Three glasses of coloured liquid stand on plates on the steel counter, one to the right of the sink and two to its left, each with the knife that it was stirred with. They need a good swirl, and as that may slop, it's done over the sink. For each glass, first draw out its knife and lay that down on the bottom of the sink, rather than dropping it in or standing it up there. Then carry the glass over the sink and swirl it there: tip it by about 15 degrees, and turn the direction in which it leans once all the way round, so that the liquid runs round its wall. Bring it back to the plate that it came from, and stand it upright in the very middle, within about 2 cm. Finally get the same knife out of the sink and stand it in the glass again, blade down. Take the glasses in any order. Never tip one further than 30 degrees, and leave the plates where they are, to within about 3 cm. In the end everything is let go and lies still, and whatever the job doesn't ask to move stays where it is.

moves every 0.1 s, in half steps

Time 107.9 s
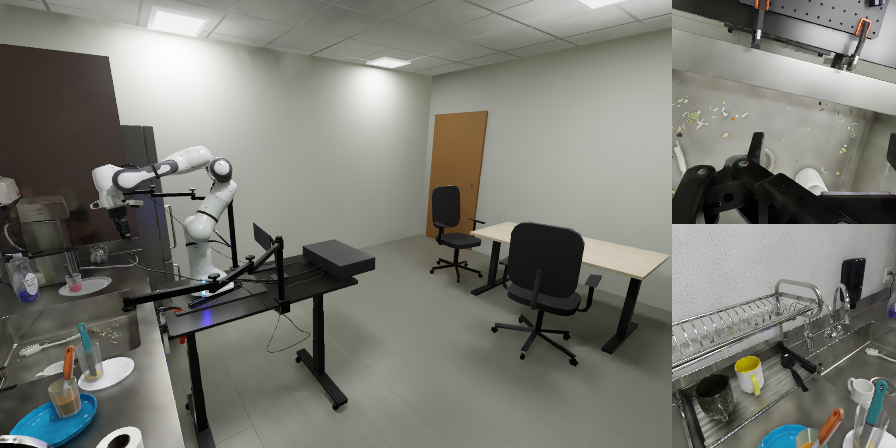C515 R255618600515599500573489432088e352536653

R481506479500500500472
R462510455500500500472
R429520410500508502475
R402526373498518502486
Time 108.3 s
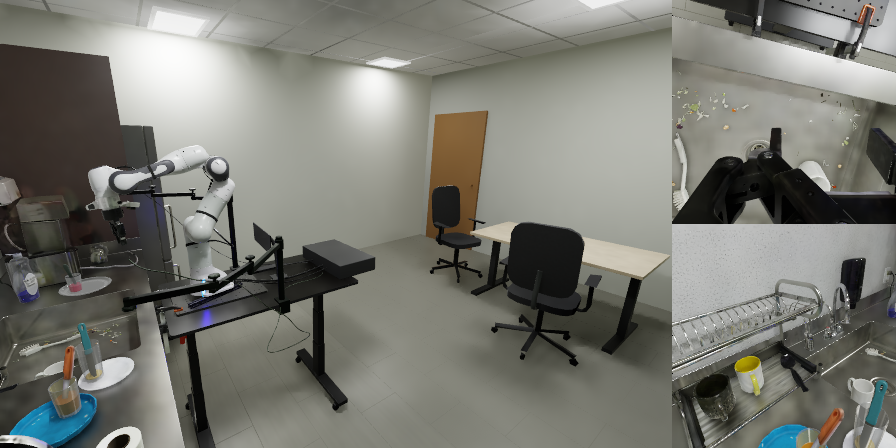C515 R252619596514599499572489432065e349534651

R387532344498534502500
R380538332498546502500
R386538326500554504500
R394538321500560504500
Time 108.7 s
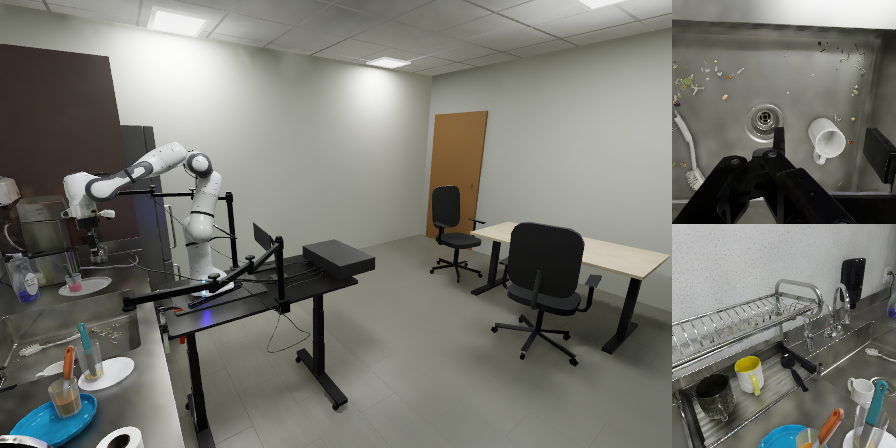C515 R237624574510599495558490419061e331528638

R414534317498566506500
R430530314498570508500
R454528315498572510500
R472524317498574510500
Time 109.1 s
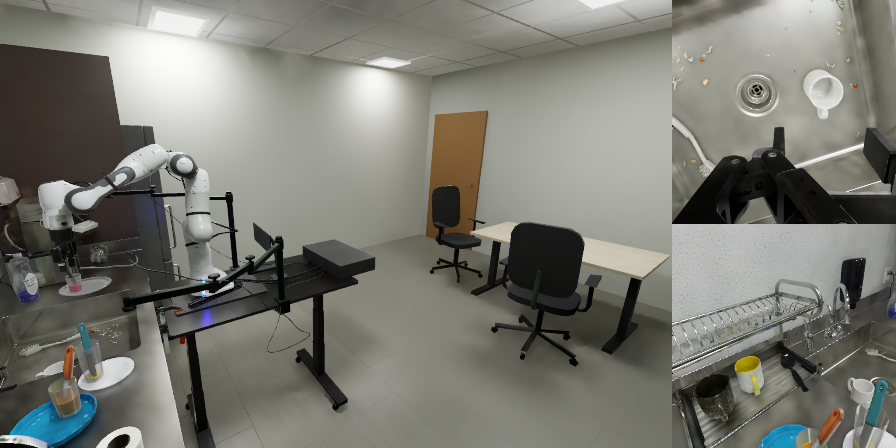C515 R227630545502600492524492403061e315528622

R494522322500576512500
R508520328504576512500
R526518333506578514500
R541518339506578514500
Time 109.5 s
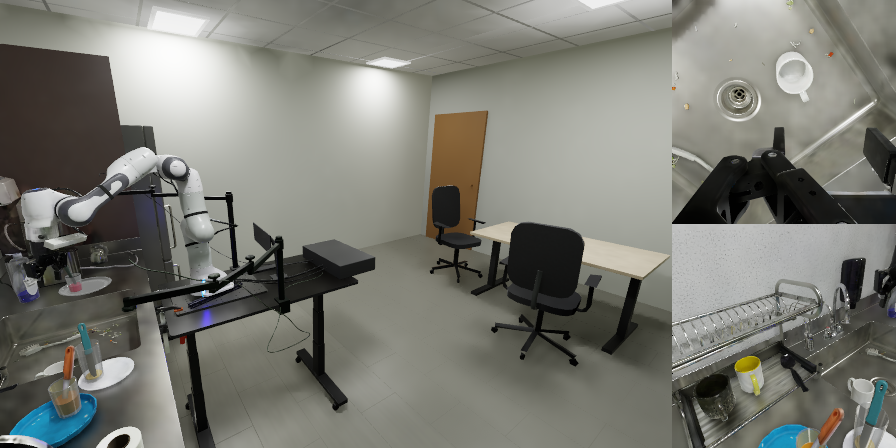C515 R231633520493600495485495401061e308531611

R555518344506578514500
R565518350508578512500
R577516359510578510500
R586514365512580508500
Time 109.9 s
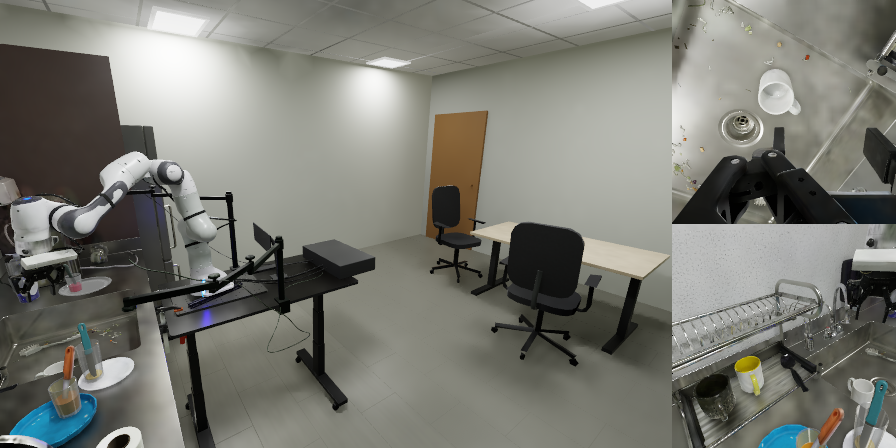C515 R244636498487599502449495414061e305536599

R594512371514578508500
R600512373514574506500
R608514374514572506500
R614516374514570506500
